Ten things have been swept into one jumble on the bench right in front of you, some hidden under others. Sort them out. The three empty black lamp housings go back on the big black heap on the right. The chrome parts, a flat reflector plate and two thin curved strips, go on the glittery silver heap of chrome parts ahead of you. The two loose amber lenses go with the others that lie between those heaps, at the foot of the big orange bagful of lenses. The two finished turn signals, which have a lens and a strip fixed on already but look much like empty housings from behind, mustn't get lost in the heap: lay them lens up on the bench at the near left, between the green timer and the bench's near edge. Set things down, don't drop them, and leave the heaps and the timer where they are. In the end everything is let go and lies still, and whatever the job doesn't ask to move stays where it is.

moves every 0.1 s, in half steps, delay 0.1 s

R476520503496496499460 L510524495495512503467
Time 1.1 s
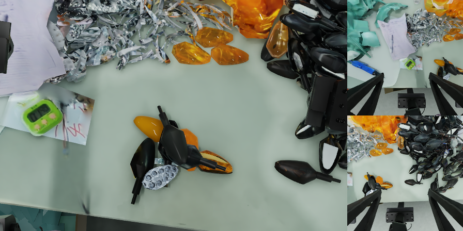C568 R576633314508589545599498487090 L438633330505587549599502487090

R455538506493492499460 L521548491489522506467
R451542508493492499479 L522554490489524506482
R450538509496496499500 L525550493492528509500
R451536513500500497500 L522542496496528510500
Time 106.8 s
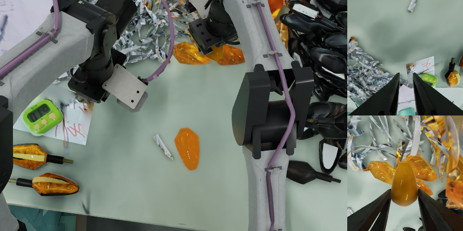C568 R538696372502600505586496551050 L481683335506600502448505415026

R515538507502518494490 L503488454497542503500
R516540503500516494490 L503488454497536503500
R514534502500512494490 L503486457497538503500
R514522505500508494490 L499486462497536503500
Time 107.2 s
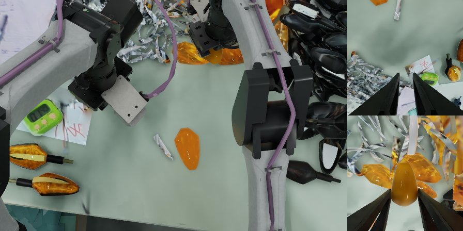C568 R538699372502600505589496546050 L483683331505600501434504425026

R513522503500506494490 L497488460497538503500
R514522502500506494490 L496490465497528503500
R514522502498506493490 L499488465497530503500
R513520501497504495490 L499488465496532505500
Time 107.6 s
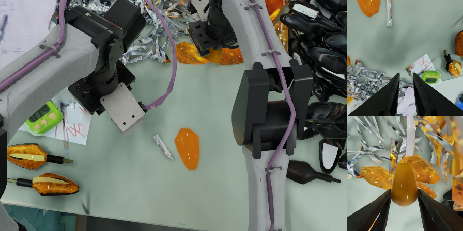C568 R538699373503600506590494544050 L483682329504600500424503435026

R510518498 L499490462496536505500
R507514498 L495490466497528503500
R504504501 L494490471497518503500
L493490475499510502500
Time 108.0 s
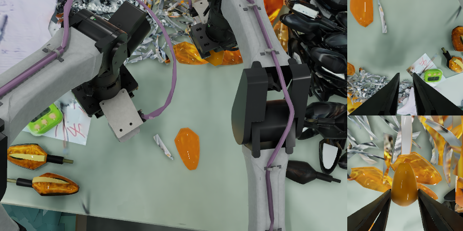C568 R540701373505600505590493543050 L484682327503600499417502444026

L493492478499506502500
L494492479499506502500
L494492479
L496492483
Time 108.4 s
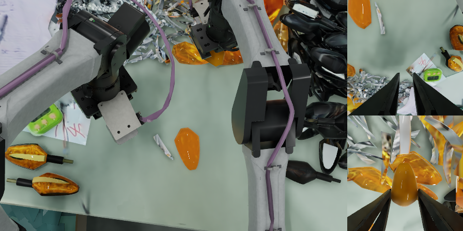C568 R540702373505600504590493543050 L484681326502600499416501446026

R499496502 L498496487
R499496502 L498500493
L498502496
hold
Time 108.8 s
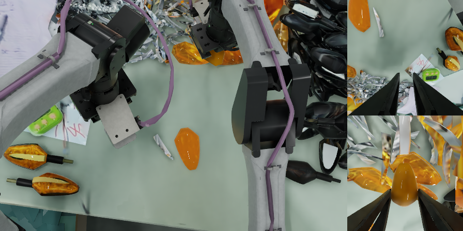C568 R540702373505600505590493543050 L483681324502600498415501447026

hold
hold
R499498502503500500516 L530506497500500500524
R499498502503500500516 L559512493500500500524
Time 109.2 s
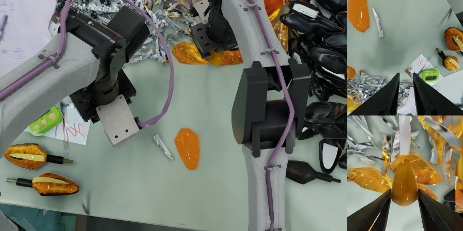C568 R540702373505600505590493543052 L484681324502600498415500448036

R498498499500500500512 L561514494500498500514
R498488496 L571518501498494499500
R500476494 L577520506501490498500
R500472497 L574518509503490497500
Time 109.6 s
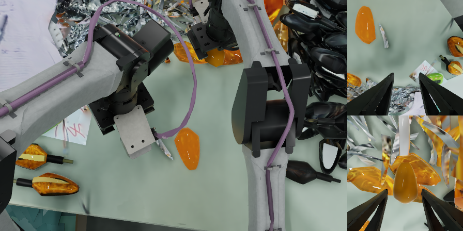C568 R540701373505600505590493543064 L493683321500600497413499451050

R498446493503500500500 L566516507503490497500
R499428489 L550512509503488497500
R500416484 L542510513503488497500
R499404486507500501500 L542510513503490497500
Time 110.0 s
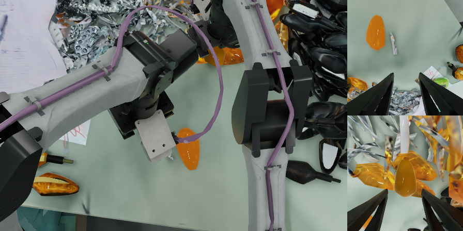C568 R540695373505600505590493543064 L501684319500600497413499450050

R500414479507500501500 L540512511503492497500
R501426472507500501500 L538512512503494497500
R500436476507500501500 L535512512501494496500
R499448480507500501500 L531510513501494496500
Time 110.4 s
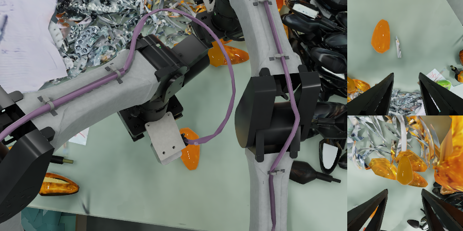C568 R540686370505600507590492543064 L504685319500600497413499450050

R498456487507500501500 L529508515501492496500
R499462489507500501500 L528508514501494496500
R497460492507500501500 L528508511500494497500
R498456493509500502500 L527510508500494497500
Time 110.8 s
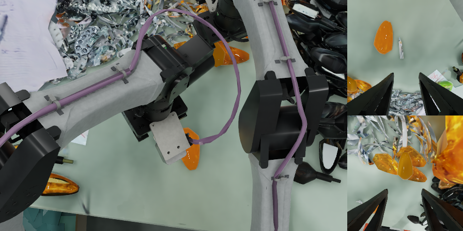C568 R540683369505600508590492543064 L506686319501600497414499449050

R498456493509500502500 L527510508500494497500
R498460493507500501500 L522510508500494497500
R497466495507500501500 L519508511500494497500
R498472496 L516506512500494497500
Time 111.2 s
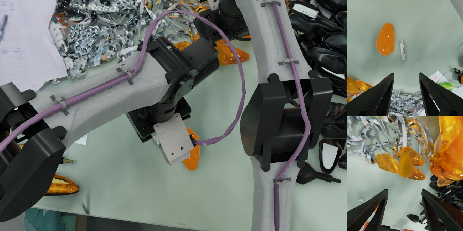C568 R540681368504599510590492543064 L508686319501600497414499449050

R498474496 L516506512500494497500
R498474496 L515508510500494497500
R498474496 L515508510
R497476497 L512508508
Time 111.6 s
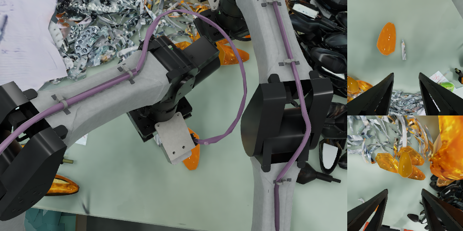C568 R540680368504599510590492543064 L508686320501600497414499448050

R497484500 L510504506
R497496500 L507500504
R497506500 L506498502
R498508499
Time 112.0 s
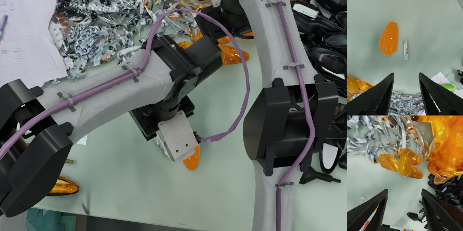C568 R540677368504599513590491542064 L510687320502600498415500447050

R499506502
R499504502
hold
hold
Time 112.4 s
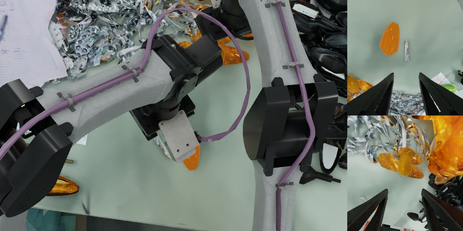C568 R541678368504599512590491542064 L510687320502600497415500447050

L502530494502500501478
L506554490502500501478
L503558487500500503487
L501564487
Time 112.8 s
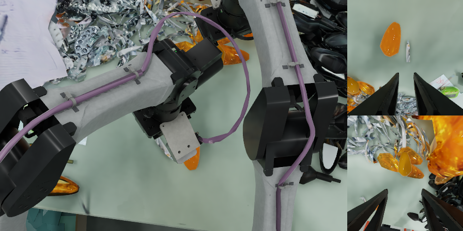C568 R541678368504599512590491542064 L511692319502600497415500447028

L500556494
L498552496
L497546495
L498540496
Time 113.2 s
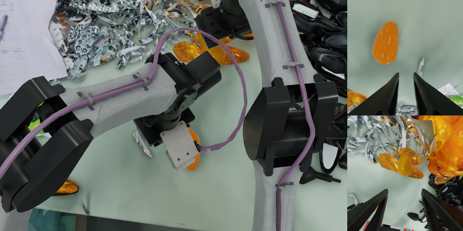C568 R540677368504599512590491542064 L511699319502600497415500447028

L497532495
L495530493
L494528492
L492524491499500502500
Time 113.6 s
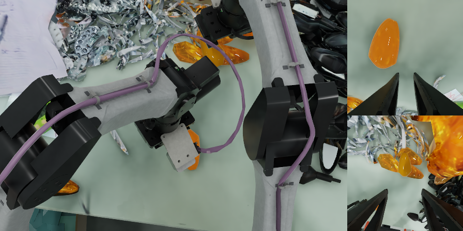C568 R540677368504599513590491542064 L512702320503600498415502447028

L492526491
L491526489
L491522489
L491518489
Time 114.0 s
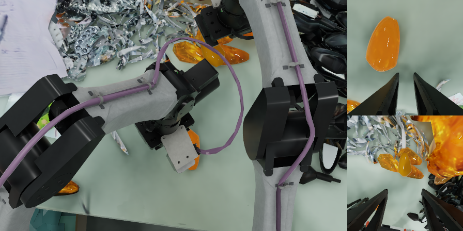C568 R540677368504599513590491542064 L512705320503600499415502447028

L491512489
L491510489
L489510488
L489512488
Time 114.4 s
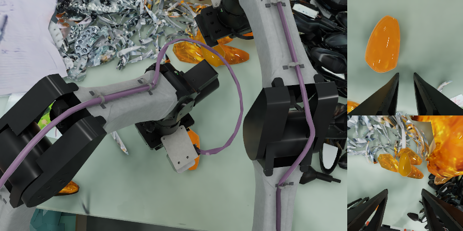C568 R540677368504599513590491542064 L512705320504600499416502447028

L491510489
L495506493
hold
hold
